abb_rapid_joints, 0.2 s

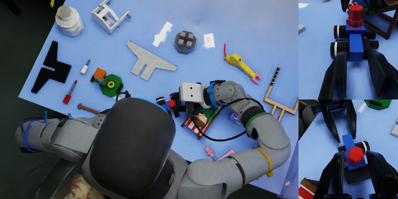R joints -63 -51 85 9 42 -16 53, 199 -26 67, -32 74 -59, 92 39 -1, 27. L joints 7 51 -53 -16 -17 -15 6, 164 19 31, 61 -74 -28, -78 -63 0, 24. Camera -14 -32 1008, 20 8 -98, 36 -93 0
T_ROB_R: MoveAbsJ [-62.7,-51.2,85.2,8.9,42.2,-15.9,53.3], vmax, fine, tool0;
T_ROB_R: g_MoveTo 27.5;
T_ROB_L: MoveAbsJ [7.2,51.2,-52.5,-15.8,-17.1,-14.8,6.0], vmax, fine, tool0;
T_ROB_L: g_MoveTo 24.2;

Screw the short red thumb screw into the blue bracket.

T_ROB_R: MoveAbsJ [-63.3,-54.0,84.5,9.4,43.8,-17.5,56.3], vmax, fine, tool0;
T_ROB_R: g_MoveTo 27.1;
T_ROB_L: MoveAbsJ [10.5,54.8,-51.8,-17.2,-16.9,-18.2,6.5], vmax, fine, tool0;
T_ROB_L: g_MoveTo 24.3;
